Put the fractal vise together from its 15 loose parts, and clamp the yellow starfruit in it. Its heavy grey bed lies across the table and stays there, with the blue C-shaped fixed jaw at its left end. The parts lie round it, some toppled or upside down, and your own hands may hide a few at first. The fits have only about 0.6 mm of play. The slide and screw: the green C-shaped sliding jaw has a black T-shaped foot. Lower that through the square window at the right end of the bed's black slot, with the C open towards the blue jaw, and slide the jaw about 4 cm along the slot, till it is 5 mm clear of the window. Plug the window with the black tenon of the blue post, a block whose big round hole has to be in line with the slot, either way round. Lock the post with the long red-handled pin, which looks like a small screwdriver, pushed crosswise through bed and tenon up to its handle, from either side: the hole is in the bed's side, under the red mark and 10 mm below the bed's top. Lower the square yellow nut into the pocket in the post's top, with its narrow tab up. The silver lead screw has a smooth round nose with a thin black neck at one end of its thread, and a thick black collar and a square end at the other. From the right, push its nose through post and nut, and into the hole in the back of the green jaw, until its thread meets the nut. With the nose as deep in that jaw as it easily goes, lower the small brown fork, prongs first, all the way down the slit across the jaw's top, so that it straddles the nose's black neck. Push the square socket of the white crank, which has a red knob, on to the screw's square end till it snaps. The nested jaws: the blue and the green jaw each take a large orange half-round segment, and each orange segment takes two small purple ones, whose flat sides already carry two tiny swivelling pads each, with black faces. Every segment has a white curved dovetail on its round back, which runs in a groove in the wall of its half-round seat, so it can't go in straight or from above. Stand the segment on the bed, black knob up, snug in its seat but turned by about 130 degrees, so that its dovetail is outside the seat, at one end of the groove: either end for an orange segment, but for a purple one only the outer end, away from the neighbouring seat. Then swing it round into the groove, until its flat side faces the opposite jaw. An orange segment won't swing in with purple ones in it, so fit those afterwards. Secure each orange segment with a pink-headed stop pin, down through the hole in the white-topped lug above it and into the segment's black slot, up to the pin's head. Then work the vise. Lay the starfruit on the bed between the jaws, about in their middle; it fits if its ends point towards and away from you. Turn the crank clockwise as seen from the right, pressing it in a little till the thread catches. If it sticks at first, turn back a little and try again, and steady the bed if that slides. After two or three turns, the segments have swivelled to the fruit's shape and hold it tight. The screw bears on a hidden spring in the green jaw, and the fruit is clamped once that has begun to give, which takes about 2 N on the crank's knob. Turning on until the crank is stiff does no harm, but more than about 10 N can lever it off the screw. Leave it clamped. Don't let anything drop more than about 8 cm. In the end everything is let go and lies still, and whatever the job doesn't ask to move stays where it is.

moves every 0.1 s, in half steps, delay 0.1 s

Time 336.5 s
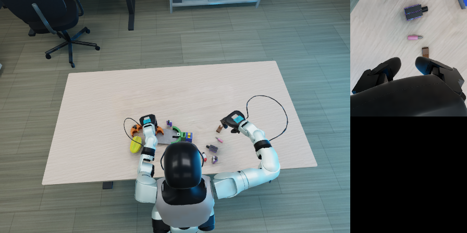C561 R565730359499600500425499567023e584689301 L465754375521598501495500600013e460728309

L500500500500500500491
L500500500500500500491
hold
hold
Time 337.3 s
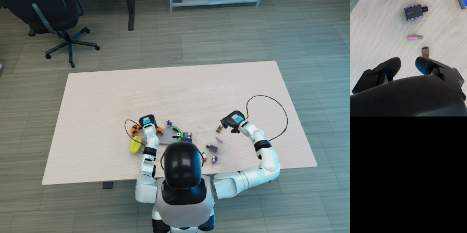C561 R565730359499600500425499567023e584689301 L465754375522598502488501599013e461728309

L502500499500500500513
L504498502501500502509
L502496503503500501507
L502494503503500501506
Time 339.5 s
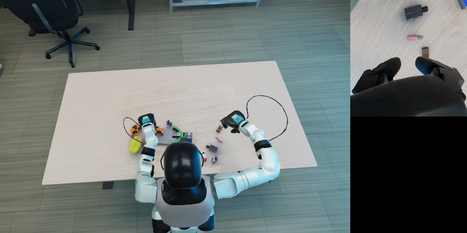C561 R565730359499600500425499567023e584689301 L464749374518598502494499600009e459728309

L513488490509536518500
L514492489509538518500
L515492491512540519500
L514494489511538517500
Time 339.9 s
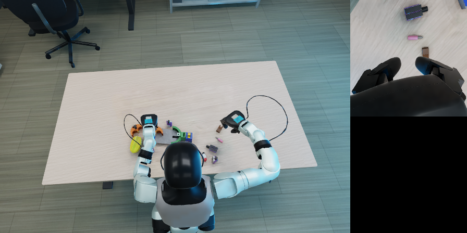C561 R565730359499600500425499567023e584689301 L466747372507600505516494599000e455728306

L514496489509538515500
L513496490508538516500
L513498490509538518500
L514500489509536515500
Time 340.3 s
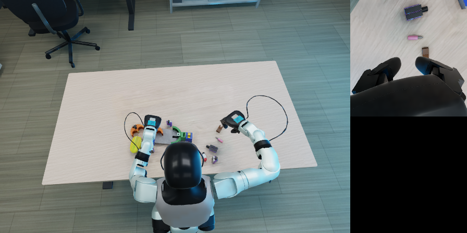C561 R565730359499600500425499567023e584689301 L468746370496599510539492592000e450728304

L513502490508536514500
L513502490508536514500
L510504489508536516500
L512508488508536516500
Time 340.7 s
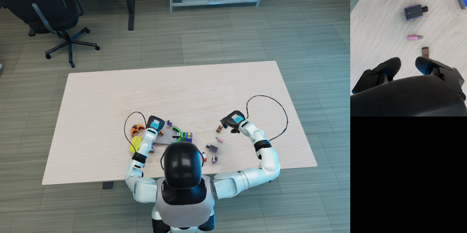C561 R565730359499600500425499567023e584689301 L470747369489598518560493580000e447727302

L510510489509536515500
L509518488509536515500
L507524489509538518500
L505538490508532516500
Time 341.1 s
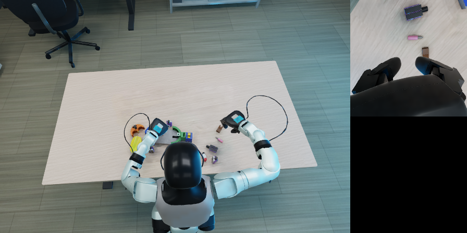C561 R565730359499600500425499567023e584689301 L473749366484595527577495563000e443725301

L501544494506526513500
L499532498504514507500
L493530500502506503500
L492524503503502501500
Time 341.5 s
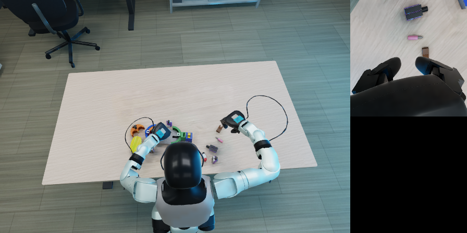C561 R565730359499600500425499567023e584689301 L475755365482593533587500550000e443725301

L491528501
L494520501
L492516503
L493514504
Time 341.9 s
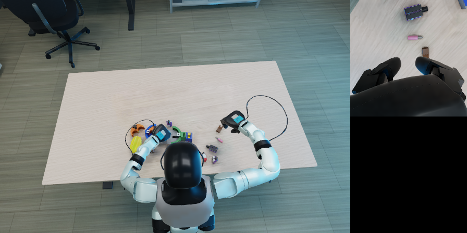C561 R565730359499600500425499567023e584689301 L474759365481592534588500548000e443725301

L494516501
L492514503
L492512503
L492512503
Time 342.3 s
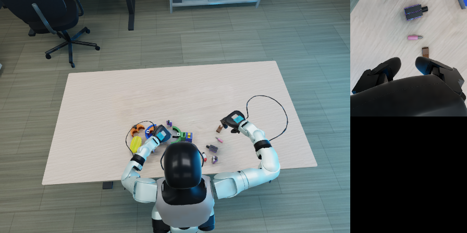C561 R565730359499600500425499567023e584689301 L474762365481592534588500548000e444726301

L495506503
L495504503
L494500501
L494500501
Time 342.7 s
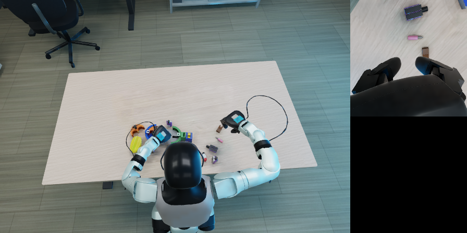C561 R565730359499600500425499567023e584689301 L474763365481592534588500548000e444726301

L495498503
L495498503
L495498503
L497498502
L498500501
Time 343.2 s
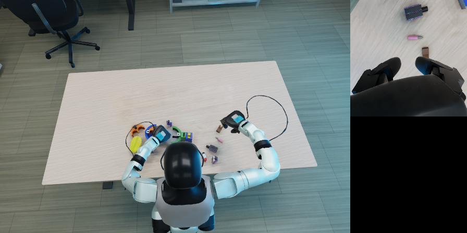C561 R565730359499600500425499567023e584689301 L474763365481592534587500549000e444726301

hold
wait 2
L499500506498502501500
L500500512
L501500516
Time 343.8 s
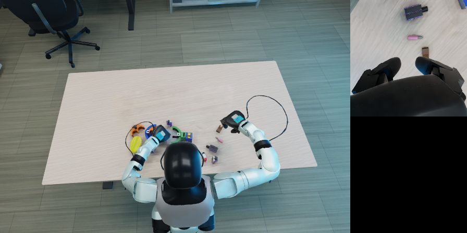C561 R565730359499600500425499567023e584689301 L473763366481592533587500550000e445726301

L502500515500496500500
L500500514500490500500
L498498513500490500500
L497496514501488502500
